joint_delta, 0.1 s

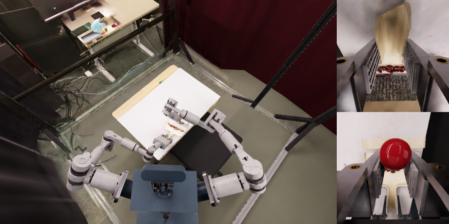R joints -24 102 55 -79 19 120 91, 468 -54 205, 36 -21 -91, -50 -86 0, 21. L joints 34 94 -2 -98 -9 78 89, 379 3 26, 55 -31 -77, 50 87 0, 25. Camera -102 -26 1373, 46 3 -89, 3 -100 -1

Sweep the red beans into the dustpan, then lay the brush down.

R513494490501542498519479 L500500500500500500500475
